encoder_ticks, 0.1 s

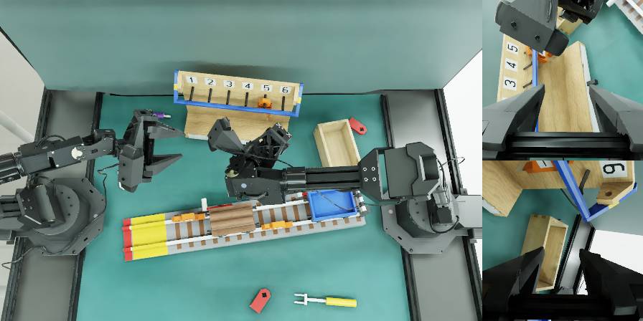R joints -1 30 -17 -49 108 41, 150 -79 200, 68 -51 -52, 31 -45 84, 36. L joints 26 -37 53 -41 16 95, 111 149 255, 21 -87 -45, -72 18 -67, 46. Camera -198 26 1035, 33 -2 -94, -1 -100 1
2040,2392,1855,1493,3282,2519,36,2346,1623,2646,1580,2232,3128,46

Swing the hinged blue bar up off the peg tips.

2065,2381,1908,1421,3246,2490,35,2338,1634,2637,1621,2216,3090,47
